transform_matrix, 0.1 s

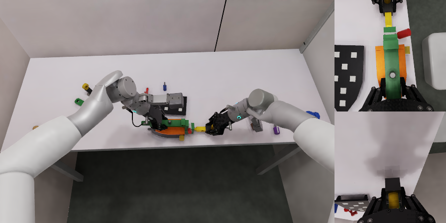R 511 -164 34, 1 50 -86, -100 2 0, 24. L 512 11 84, -1 -48 -88, -100 1 0, 26. Camera 147 -7 867, 47 1 -88, 0 -100 -1
right matrix: -0.012 -1.000 0.011 0.511 -0.863 0.016 0.504 -0.164 -0.504 -0.003 -0.864 0.034; gripper: 0.024
left matrix: -0.012 -1.000 -0.005 0.512 -0.876 0.013 -0.483 0.011 0.483 -0.001 -0.876 0.084; gripper: 0.026

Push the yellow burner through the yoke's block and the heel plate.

right matrix: -0.012 -1.000 0.012 0.510 -0.863 0.016 0.504 -0.163 -0.504 -0.004 -0.863 0.034; gripper: 0.000
left matrix: -0.006 -1.000 -0.002 0.513 -0.876 0.006 -0.483 0.011 0.483 -0.001 -0.876 0.084; gripper: 0.000
